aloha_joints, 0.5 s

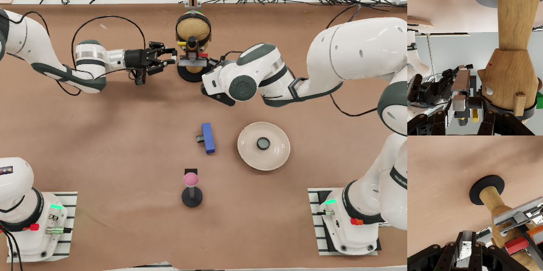R joints 70 11 -24 -129 -86 154 -32, 478 -105 194, 73 8 -68, 24 90 36, 19. L joints 15 53 -37 -108 -89 108 -22, 527 76 190, -4 -98 17, 100 -4 2, 48. Camera -202 -9 1072, 42 -2 -91, -3 -100 1
[0.265, 0.929, -0.645, -1.877, -1.552, 1.883, -0.382, 0.55, 1.224, 0.191, -0.425, -2.247, -1.503, 2.684, -0.566, 0.21]

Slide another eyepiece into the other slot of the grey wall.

[0.266, 0.926, -0.646, -1.883, -1.551, 1.884, -0.381, 0.09, 1.255, 0.290, -0.394, -2.138, -1.574, 2.590, -0.733, 0.00]
